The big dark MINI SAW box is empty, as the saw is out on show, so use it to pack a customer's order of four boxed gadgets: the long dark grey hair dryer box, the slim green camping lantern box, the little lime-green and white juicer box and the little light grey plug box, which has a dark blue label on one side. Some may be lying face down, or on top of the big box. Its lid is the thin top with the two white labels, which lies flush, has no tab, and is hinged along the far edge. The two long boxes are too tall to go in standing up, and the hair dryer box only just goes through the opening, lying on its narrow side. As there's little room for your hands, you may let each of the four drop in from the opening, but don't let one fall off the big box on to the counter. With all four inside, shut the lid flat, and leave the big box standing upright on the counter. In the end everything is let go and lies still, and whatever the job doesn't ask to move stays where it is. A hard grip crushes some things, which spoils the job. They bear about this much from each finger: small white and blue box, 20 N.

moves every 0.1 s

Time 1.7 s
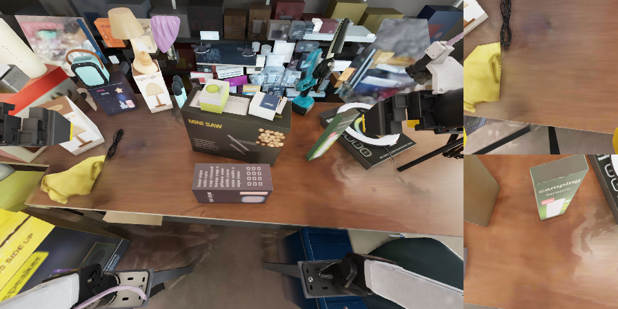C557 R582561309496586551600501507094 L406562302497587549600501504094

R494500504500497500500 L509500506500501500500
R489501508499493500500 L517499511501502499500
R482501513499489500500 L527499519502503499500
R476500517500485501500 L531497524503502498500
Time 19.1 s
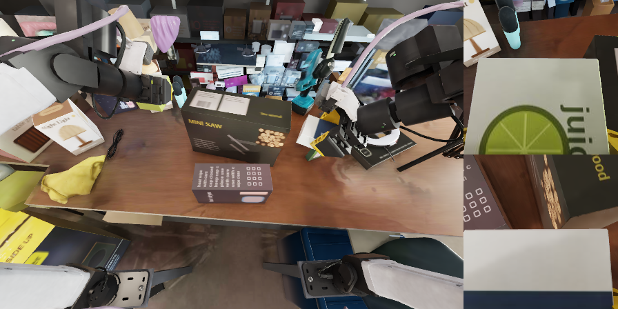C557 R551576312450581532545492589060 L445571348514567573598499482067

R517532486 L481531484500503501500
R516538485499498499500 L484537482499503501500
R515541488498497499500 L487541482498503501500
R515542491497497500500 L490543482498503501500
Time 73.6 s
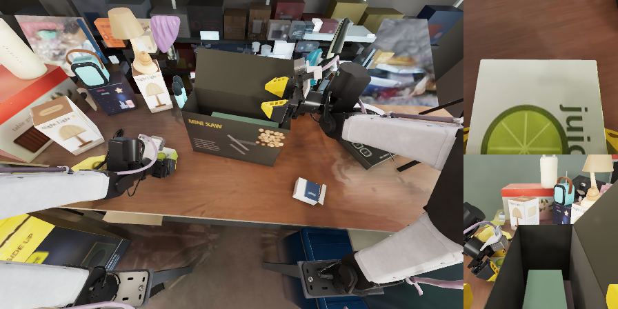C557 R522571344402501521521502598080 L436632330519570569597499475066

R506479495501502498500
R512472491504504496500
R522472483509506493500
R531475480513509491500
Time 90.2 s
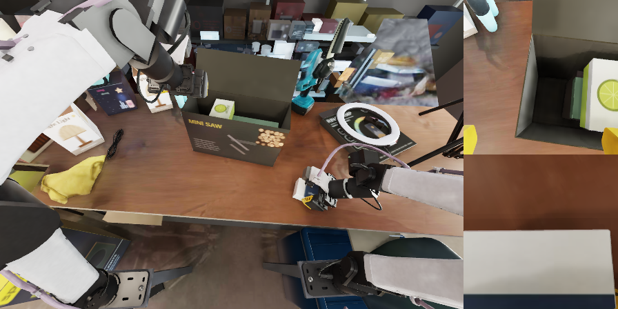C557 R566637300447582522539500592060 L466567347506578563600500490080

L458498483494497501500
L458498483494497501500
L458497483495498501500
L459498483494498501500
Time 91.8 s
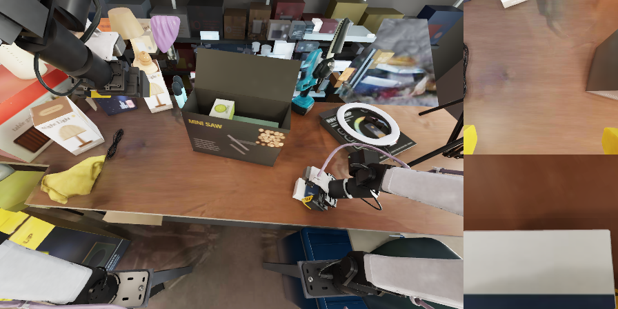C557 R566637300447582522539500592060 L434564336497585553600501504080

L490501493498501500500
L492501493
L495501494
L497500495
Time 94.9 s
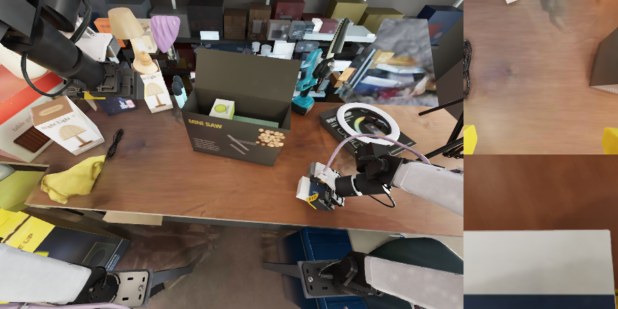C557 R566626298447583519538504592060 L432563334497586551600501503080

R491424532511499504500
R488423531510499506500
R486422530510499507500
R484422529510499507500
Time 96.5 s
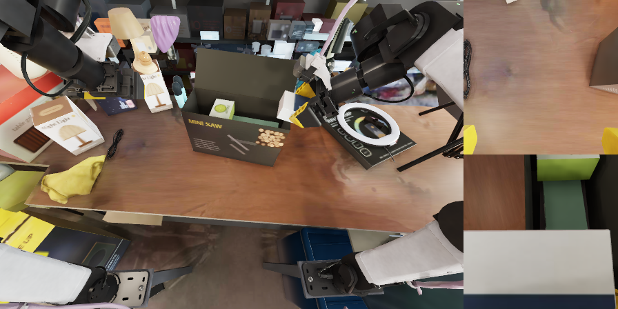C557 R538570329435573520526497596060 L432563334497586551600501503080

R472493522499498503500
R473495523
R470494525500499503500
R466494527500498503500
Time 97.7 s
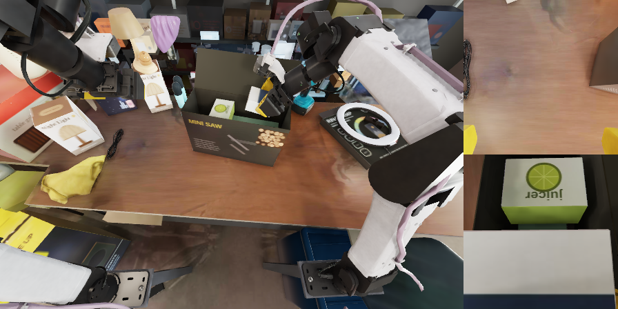C557 R519579345432572514522501598060 L432563334497586551600501503080

R496500498
R496494497503500502500
R496492497504500502500
R496492498504500502500
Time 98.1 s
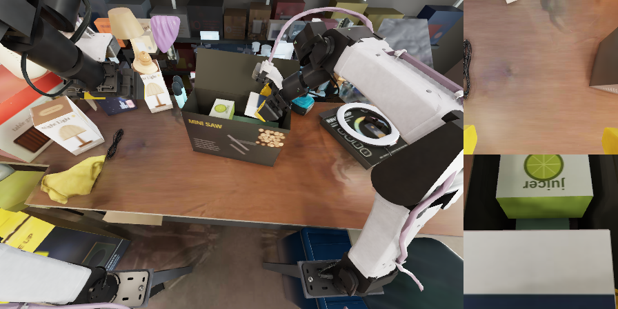C557 R519583345432572513522503598060 L432563334497586551600501503080

R496494498503500502500
R496493498503499502500
R496490498503500502500
R496487499503500502500
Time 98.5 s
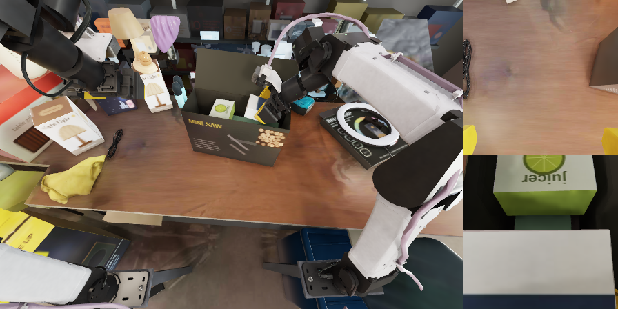C557 R519585345432572513522503598060 L432563334497586551600501503080

R496485498503500502500
R496485498503500502500
R496485498503500502500
R496485498503500502500
R496485498503500502500
R496485498503499502500
R496486499503499502500
R497489500503500502500
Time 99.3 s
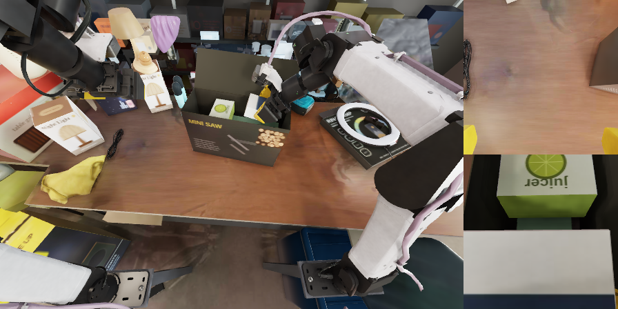C557 R519584345432572514522502598060 L432563334497586551600501503080

R497490500503500501500
R497490500
R498492500
R498494501
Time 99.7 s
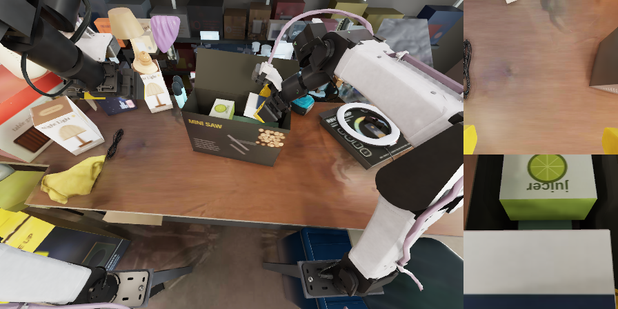C557 R519583345432572514522501598060 L432563334497586551600501503080

R499494501
R499494501
R499494501
R499494501
R499494501
R499494501
R499495501
R499496501
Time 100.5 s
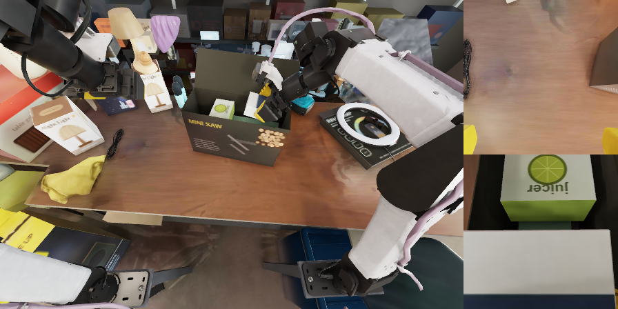C557 R519582345431571515522501598060 L432564334497586551600501503080

R499497501
R499497501
R499497501
R499497501501500501523
R499497501501500501523
R499498501500499501512
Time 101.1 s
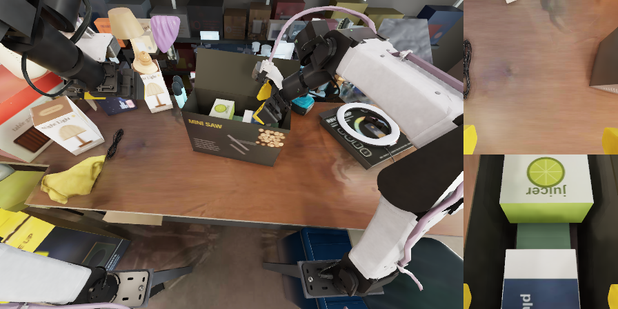C557 R518582345431571516522500598082 L432564334497586551600501503080

hold
hold
hold
hold
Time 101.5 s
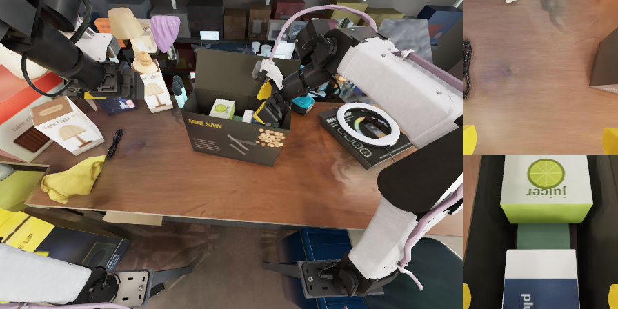C557 R518581345431571516522500598082 L432564334497586551600501503080

hold
R499496500
R499489500
R506483503500503502500
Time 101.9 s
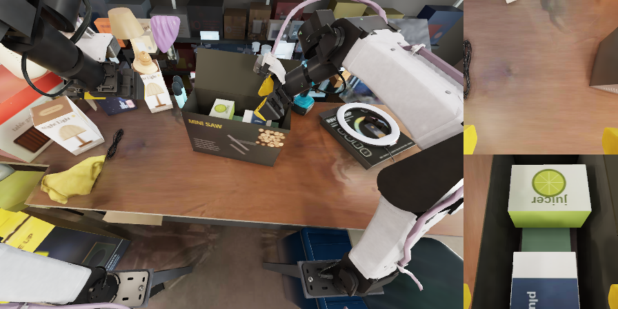C557 R519576344430570516522499598082 L432564334497586551600501503080

R513483506500506504500
R525487506498511507500
R537481507499516511500
R531484503499513509500
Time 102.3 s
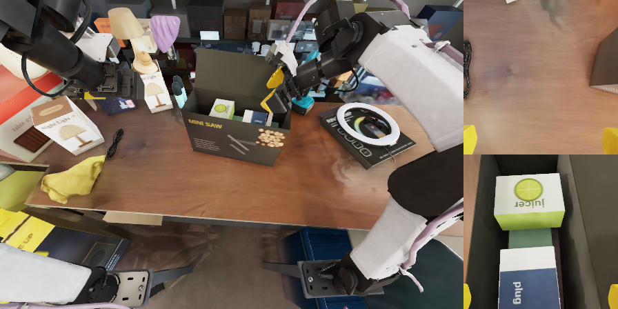C557 R523572347428566523529498596082 L432564334497586551600501503080

R531487499498514510500
R532493501498515512500
R539497503496518514500
R543498504495519515500
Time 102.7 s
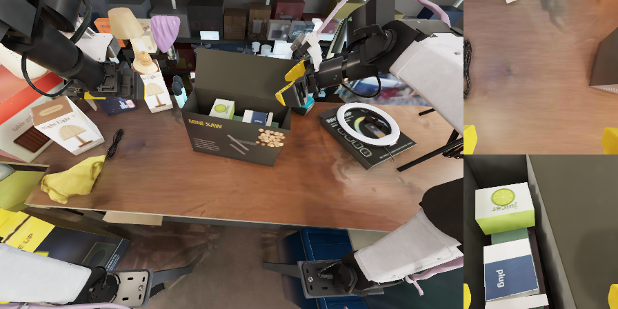C557 R536566350426554539546498589082 L432564334497586551600501503080

R538500507495518517500
R534503509495518518500
R528510515493516520500
R522515518491514520500
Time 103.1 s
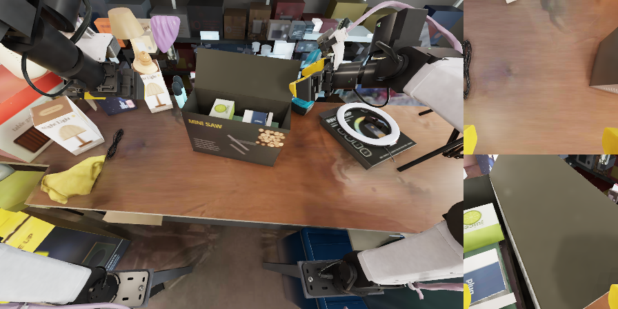C557 R545564355426541553559502581082 L432564334497586551600501503080

R515516512490510516500
R510519512489508515500
R508521514490507513500
R508524516490507512500
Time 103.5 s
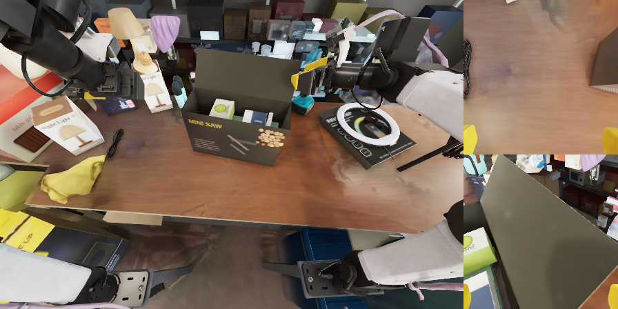C557 R547563360425529559564510576082 L432564334497586551600501503080

R508529514489506510500
R508531513489505508500
R508529512490505507500
R508527512491505506500
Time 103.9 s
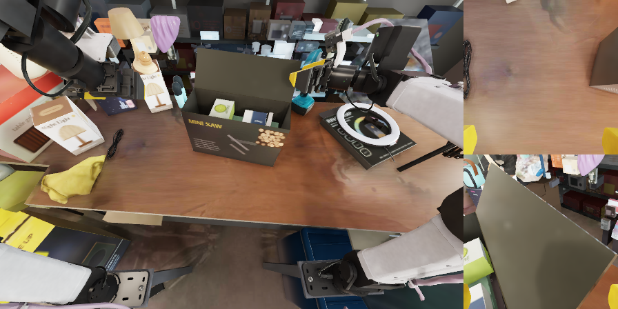C557 R547564364424524561565517574082 L432564334497586551600501503080

R508528511492504506500
R508528509492504505500
R508528508491504505500
R508527509492504504500
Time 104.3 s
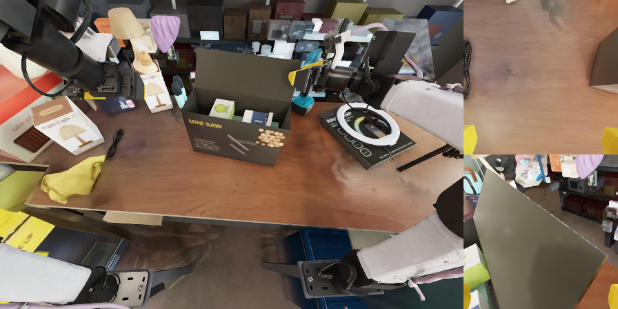C557 R547565366424522561565521573082 L432564334497586551600501503080

R508525508493504503500
R508526506493503502500
R508525504493503502500
R508524504493503501500
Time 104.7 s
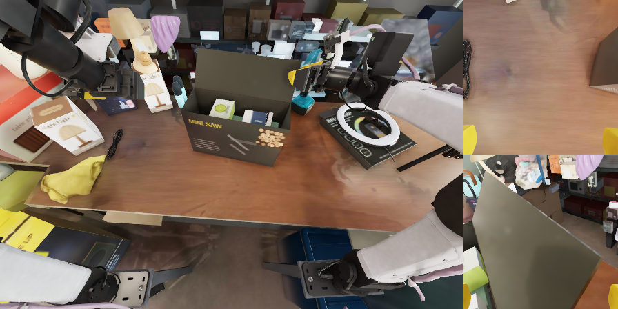C557 R547565367424521562565522573082 L432564334497586551600501503080

R508524504493503501500
R508524504494503501500
R508524504494503501500
R507524504493503501500
R508524504494503501500
R508524504494503501500
R508524504494503501500
R508524504494503501500
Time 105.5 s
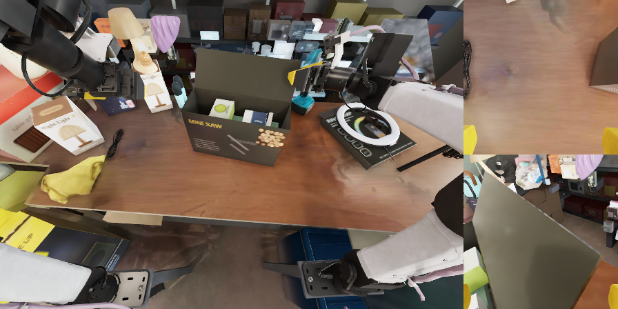C557 R547566367424521562565523572082 L432564334497586551600501503080

R508523504494503501500
R508524504494503501500
R507524504494502500500
R508524504494503500500
R508523504494503500500
R508523504494503500500
R508523504494503500500
R508523504494503500500
R508523504494503500500
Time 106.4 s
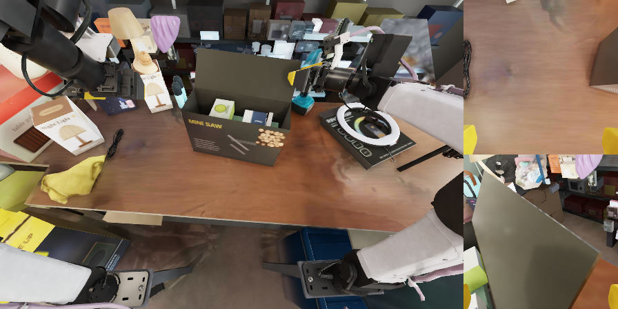C557 R547567367424521562565524572082 L432564334497586551600501503080

R507521503495502500500
R505515503496502500500
R503507502
R502502501
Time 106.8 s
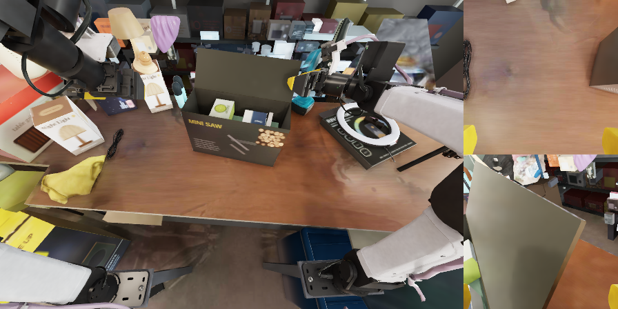C557 R549571368425523562566526570082 L432564334497586551600501503080

R502502501
R502502501
R493502503500501500511
R485502506499502501511
R478502506499502501505
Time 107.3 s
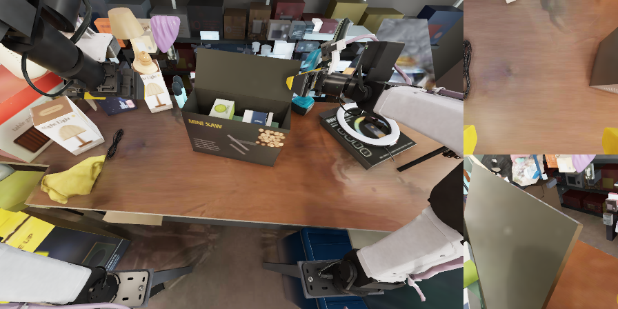C557 R548571369425523562566527570093 L432564334497586551600501503080

R471502505
R470498502
R474495501
R481488495502503495500
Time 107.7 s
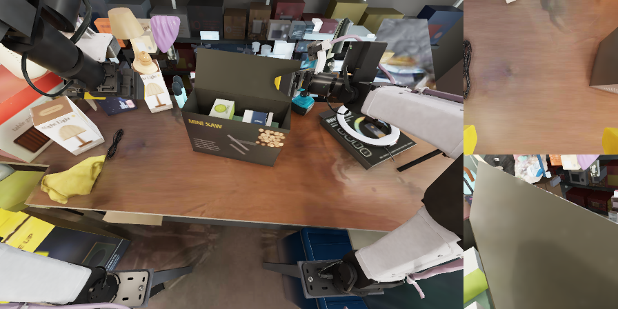C557 R539572368425525561566529569093 L432564334497586551600501503080

R486480489504504490500
R488470479508503484500
R488453472515502479500
R487445466518502477500
